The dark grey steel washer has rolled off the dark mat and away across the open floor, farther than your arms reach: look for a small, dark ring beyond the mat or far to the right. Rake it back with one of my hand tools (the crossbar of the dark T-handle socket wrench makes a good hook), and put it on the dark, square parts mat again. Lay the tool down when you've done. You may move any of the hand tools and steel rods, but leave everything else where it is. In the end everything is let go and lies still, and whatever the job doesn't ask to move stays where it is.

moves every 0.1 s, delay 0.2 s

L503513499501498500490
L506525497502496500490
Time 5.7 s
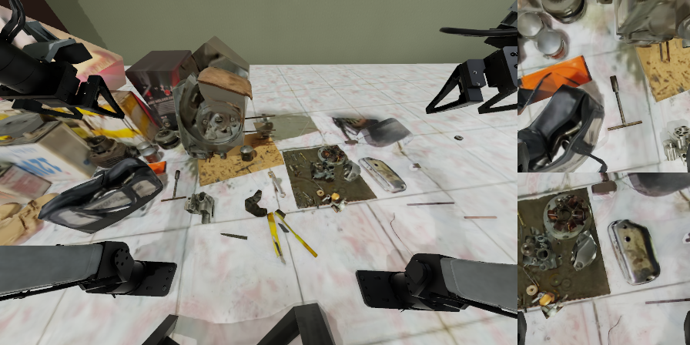C552 R598542322501588548600500498098 L411544326502590544600499497098

L509536495504493500481
L510534497507492501486
L505520502509492501492
L504520506510490501484
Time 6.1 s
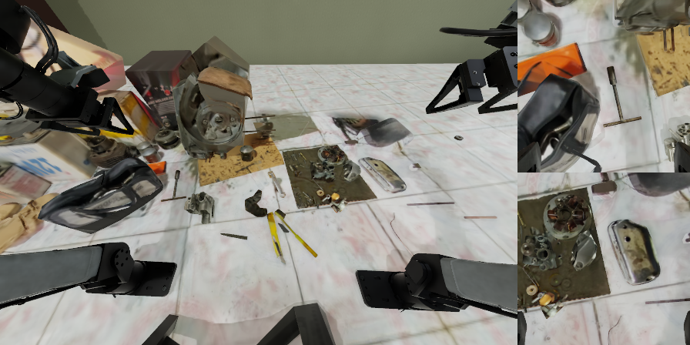C552 R598542322501588548600500498098 L413555323502591541600498499079

L504524507510489501485
L505526503508491501492
L505527503509490501485
L504527505510489502485
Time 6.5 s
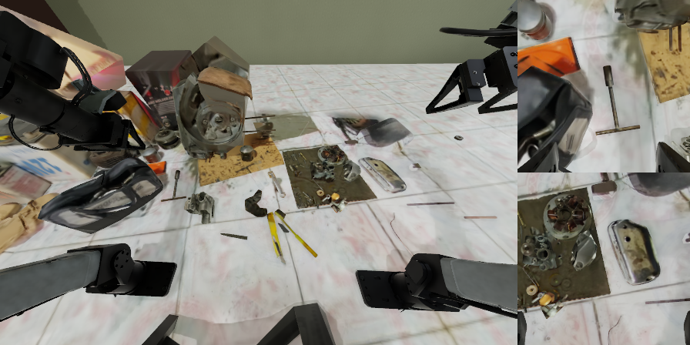C552 R598542322501588548600500498098 L417566321499589545600499505061

L504527504509490502492
L502528505509490501490
L501529508509490501490
L501526507509491501494
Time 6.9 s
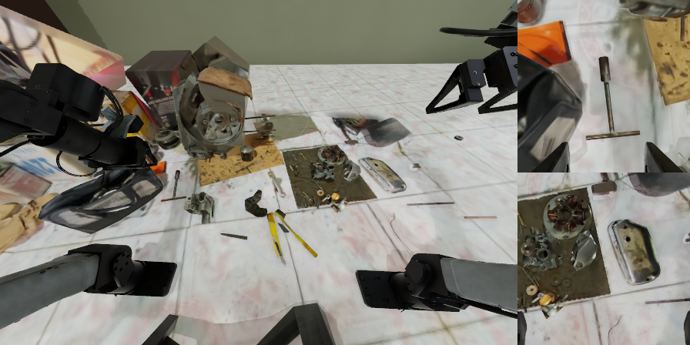C552 R598542322501588548600500498098 L420578320495588547599500510045

L501525508508493501500
L498521510508494500500
L498519510508495500500
L498514509507496500500
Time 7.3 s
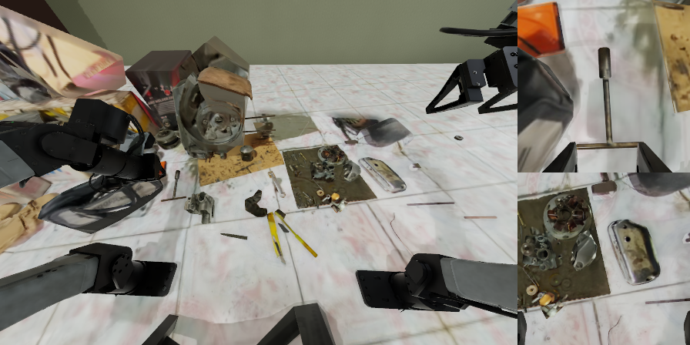C552 R598542322501588548600500498098 L421590319491587549599501516037

L499511509506496500500
L498508508505497500500
L498509506504498501500
L498509504503498501500
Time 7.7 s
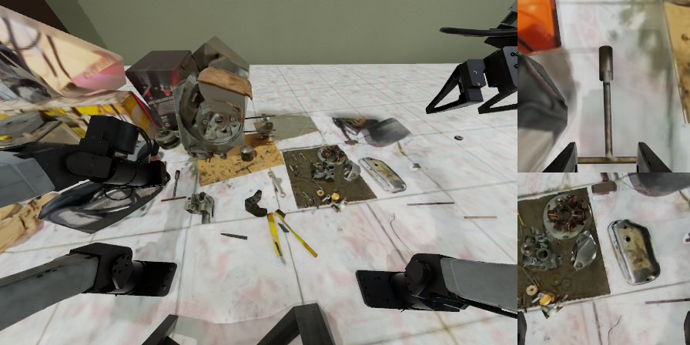C552 R598542322501588548600500498098 L421596320490585552598500518037

L498508504
L498508504
L498508504
L498507503
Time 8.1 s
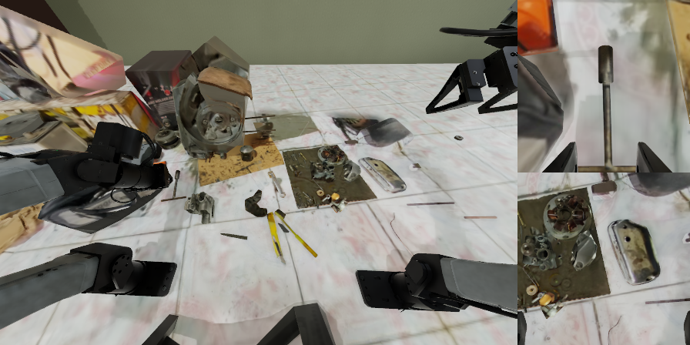C552 R598542322501588548600500498098 L421600321490584553598500518037

L498504502
L498501502
L498500501
L498500501
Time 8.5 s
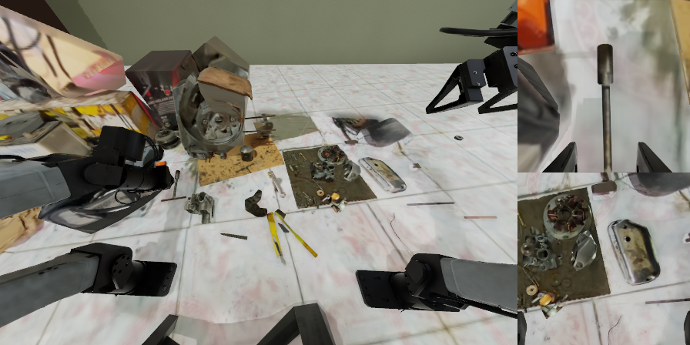C552 R598542322501588548600500498098 L421602322490584554598500518037

L498501500
L498501500
L498501500
L498501500
L498501500
L498501500
hold
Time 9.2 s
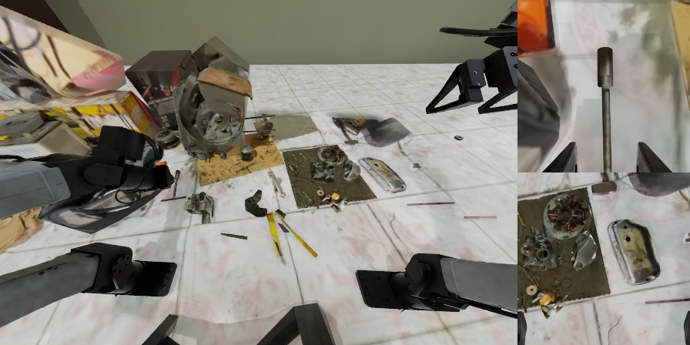C552 R598542322501588548600500498098 L421601322489583554598500519037

hold
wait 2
L500510501499500500495
L501519502499500500495
L501518502
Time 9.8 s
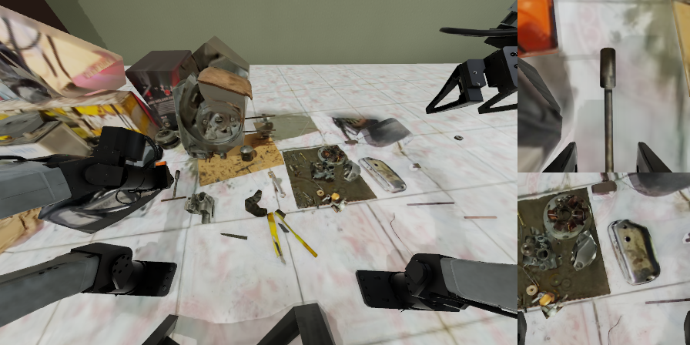C552 R598542322501588548600500498098 L420602322488583554598501520036

L501515504
L501509508504500499500
L501510508504500499500
L501510506
